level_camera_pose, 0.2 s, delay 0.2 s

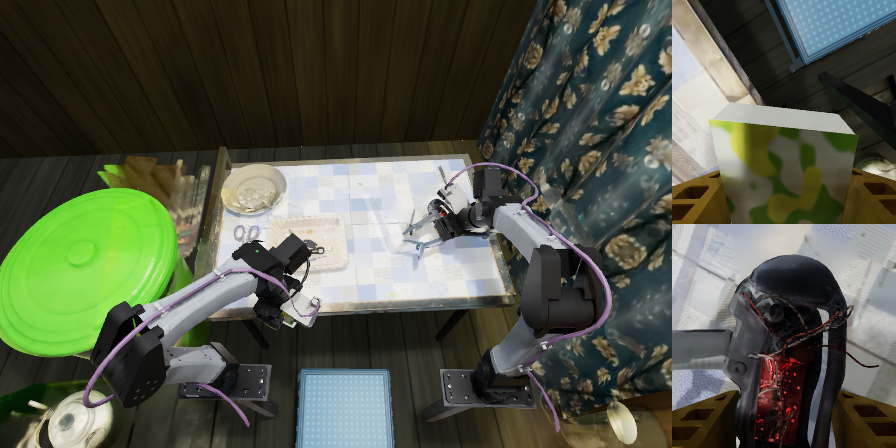R 299 830 537, -26 87 42, 85 0 53, 50. L -134 829 294, 8 100 -2, -45 2 -90, 56. Camera 926, -1 84 54, 100 1 0
R575708384474587542585500553050 L467707323508600498455502410056

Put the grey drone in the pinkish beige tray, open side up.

R575708384474587542585500553008 L453709331508600498469500405016
